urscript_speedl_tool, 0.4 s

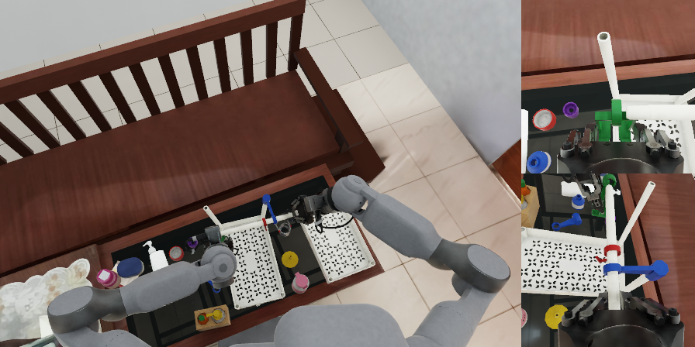R 72 1185 424, -54 84 8, -25 -25 93, 15. L -158 1253 362, -12 87 47, 97 -1 26, 48. Camera 1461, -1 90 44, 100 1 0

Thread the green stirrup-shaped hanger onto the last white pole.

speedl(in_tool([0.000, 0.000, 0.000, 0.00, 0.00, 0.00]), a=5) # right
rq_move(255) # right
speedl(in_tool([-0.005, 0.009, 0.016, -0.07, 0.00, -0.02]), a=5) # left
rq_move(248) # left
